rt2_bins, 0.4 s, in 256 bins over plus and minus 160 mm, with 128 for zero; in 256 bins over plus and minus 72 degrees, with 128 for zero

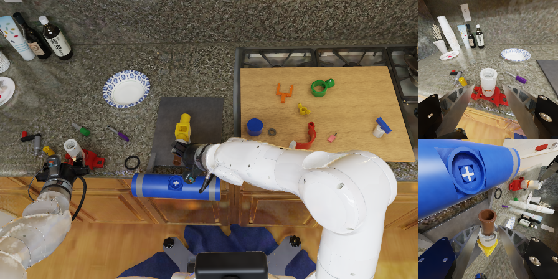R 439 152 129, 42 58 -70, 20 69 69, 34. L 446 507 139, 86 21 -47, 19 -98 -10, 58. Camera -12 0 1031, 49 6 -87, 0 -100 -7

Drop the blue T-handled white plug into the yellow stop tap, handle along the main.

0 114 110 150 128 128 128 149 128 128 128 128 128 128 79
